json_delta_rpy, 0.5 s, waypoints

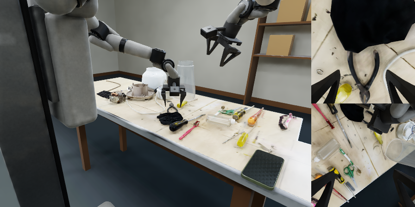R 475 -209 272, 6 42 -91, 37 84 41, 89. L 442 -34 42, 0 0 -100, -65 76 0, 68. Camera -205 -538 337, 68 65 -34, 69 -72 0

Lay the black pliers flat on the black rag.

{"right": {"position": {"x": -0.1, "y": -0.1, "z": 0.1}, "rotation": {"roll": 0.0, "pitch": -0.1, "yaw": 0.0}, "grip": 1.00}, "left": {"position": {"x": -1.3, "y": -0.7, "z": -26.9}, "rotation": {"roll": 0.0, "pitch": 0.0, "yaw": -0.1}}}
